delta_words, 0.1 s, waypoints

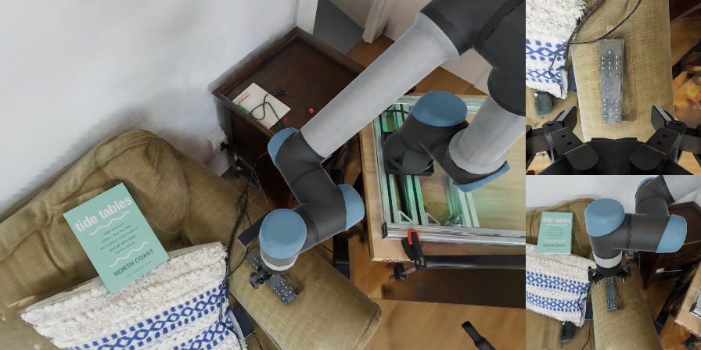R 35 823 172, 0 100 0, 76 0 65, 85. Camera 1165, 0 89 46, 100 0 0

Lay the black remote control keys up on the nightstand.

R left 6 down 45 tipaway 4 tipright 4
